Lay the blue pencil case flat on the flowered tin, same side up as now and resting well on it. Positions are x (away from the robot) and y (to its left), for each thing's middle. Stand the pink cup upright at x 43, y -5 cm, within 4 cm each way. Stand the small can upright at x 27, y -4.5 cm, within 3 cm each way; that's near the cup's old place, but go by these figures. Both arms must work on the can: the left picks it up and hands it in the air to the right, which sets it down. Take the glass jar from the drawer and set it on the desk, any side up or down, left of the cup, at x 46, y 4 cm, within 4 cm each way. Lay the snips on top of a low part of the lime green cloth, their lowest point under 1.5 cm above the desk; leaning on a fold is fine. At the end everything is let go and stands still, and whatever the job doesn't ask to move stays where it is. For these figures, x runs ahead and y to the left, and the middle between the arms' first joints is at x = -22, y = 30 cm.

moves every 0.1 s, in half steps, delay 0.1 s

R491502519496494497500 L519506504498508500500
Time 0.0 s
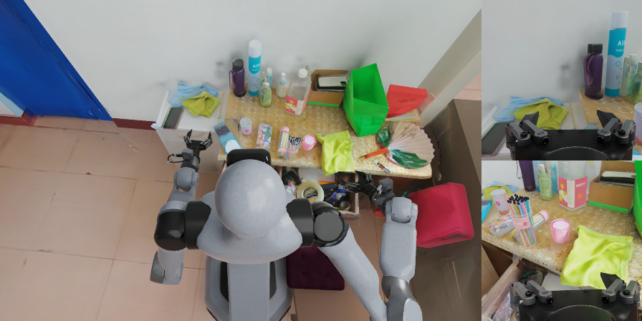C563 R614783374468559574592500540090e610727237 L448775430510523597599500489090e431773269

R479504541491488493500 L537514505496516501500
R462504578484478486500 L566526511494528503500
R451508597479474481500 L586536513494538503500e435490545
R442504611477470479500 L597540515492542503500e434488561
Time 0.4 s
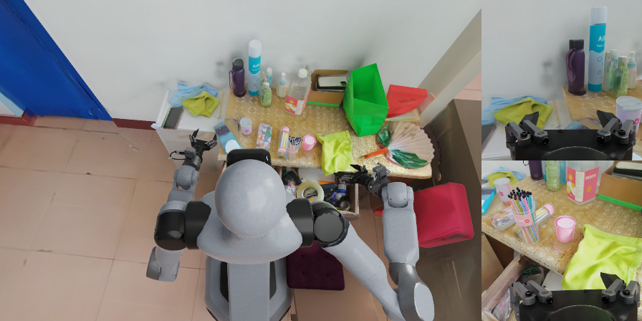C563 R609784385465568565587498549090e622724249 L458779431525525594597500474090e426772273

R442508609475470481500e619398692 L599544517491544505500
R448508610477468479500e600348719 L599540517492542503500
R454516605475468477500 L591538516492540503500
R459516602475472477500 L568530513494530503500
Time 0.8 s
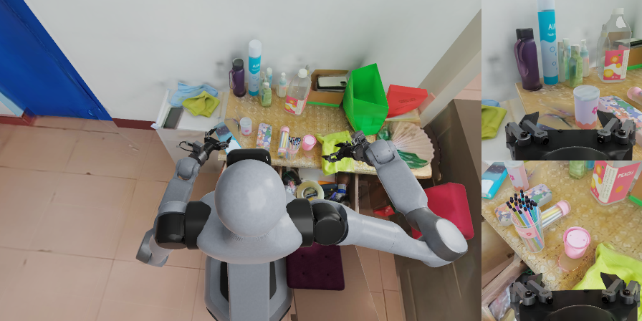C563 R596785407462581544574498568090e641702289 L478786434551531580584500446090e416770286

R469518601474472473500e425294766 L544520512496520503500
R478520576479478479500e417390691 L521512505498510502500
R483514557486486486500 L504504503
R498508527493494493500
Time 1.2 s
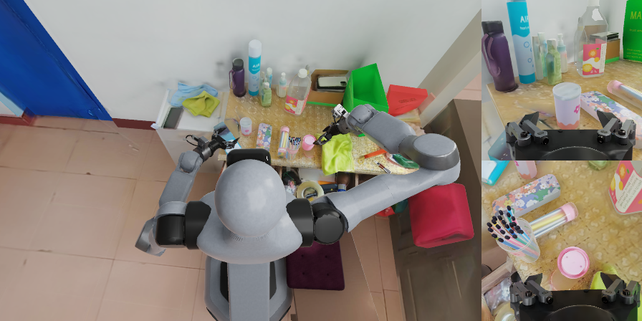C563 R588787424468591525561500580090e633668333 L486790435560533572577499436090e414770294

R498500512
hold
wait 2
R493526505500500500494 L510514513
R485550510500500500494 L521528523
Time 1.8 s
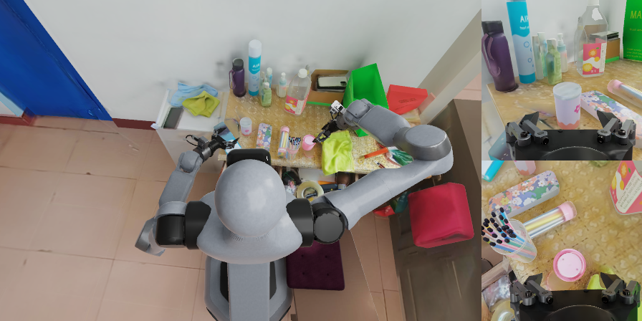C563 R588788427469592523559500581089e629668339 L487790436560533572577500436090e414770295

R479570511500500500495 L535548536
R476576515 L540558543
R480564513 L540554543
R483548510 L538544543
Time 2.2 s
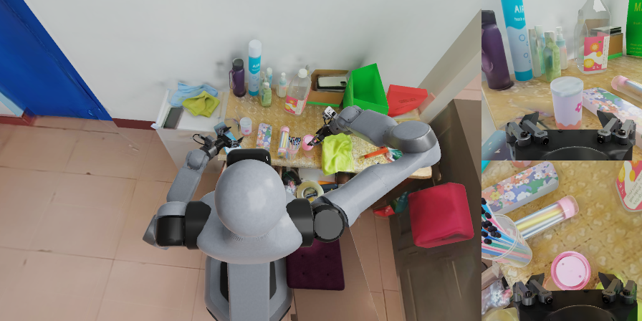C563 R583803429469592523559500581084e626673347 L494800444561533572577500436090e421772303

R491528511 L534530542
R493520507 L532524540
R497506506500500500464 L524518531
R496498503500500500464 L522514525
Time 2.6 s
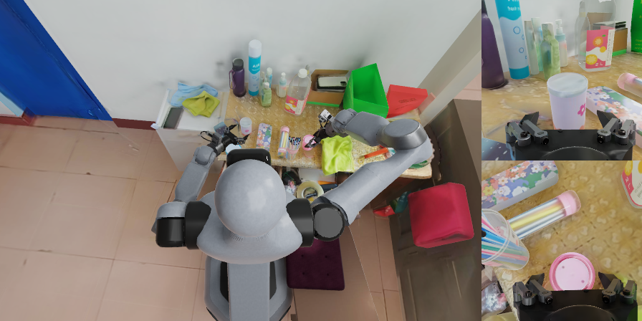C563 R582807430469592523559500581075e624675351 L500805452561533572577500436090e427773310

R498496502500500500473 L515510518
R498498502500500500483 L512506513e495492521
R498498502500500500483 L505502505498498500460e485492512
R498498502500500500483 L500502500498500500460
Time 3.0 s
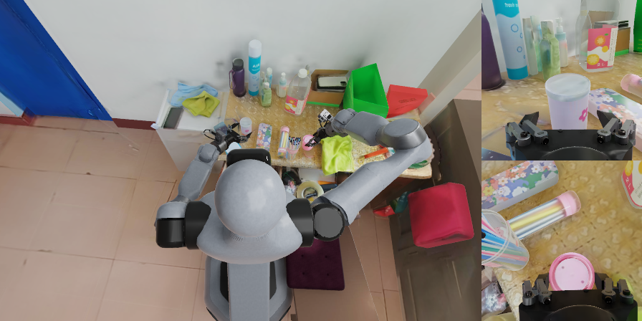C563 R582807431469592523559500581066e624676351 L502806454560534572577499436085e428772314

L502498498500500500462
L500496500502500500481
L502496500500500500484
L502498500500500498484
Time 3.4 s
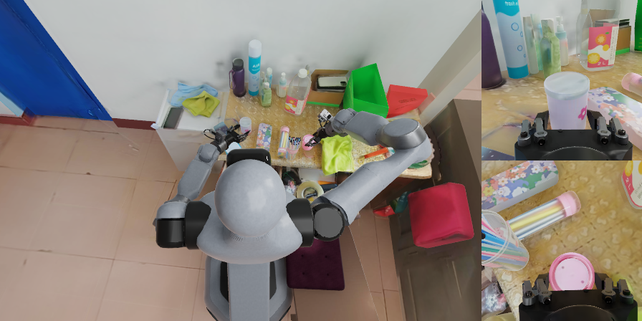C563 R582807431469592523559500581066e624675351 L502807454560534572577500436059e427772314

L502496500500500498484
hold
R496478501 L500472500
R494456501 L502446500
R495442523502516502490 L526416501
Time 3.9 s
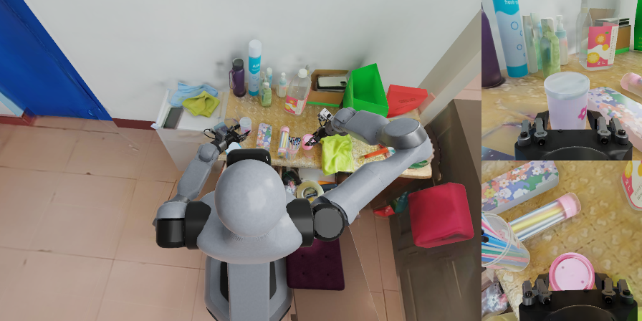C563 R581804431469592523559500581066e624674351 L502805454560535572577499436059e427772314

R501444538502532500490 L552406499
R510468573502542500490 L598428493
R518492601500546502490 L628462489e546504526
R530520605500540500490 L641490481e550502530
